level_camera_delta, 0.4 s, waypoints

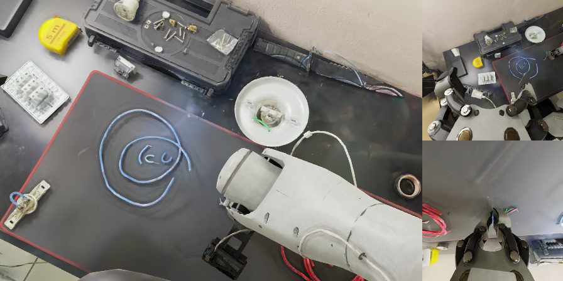R 65 945 137, 0 100 0, -84 0 54, 2. L -331 667 334, 61 57 55, 66 1 -75, 121. Camera 955, 0 96 28, 100 0 0

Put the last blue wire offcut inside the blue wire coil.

R502460502500500500498
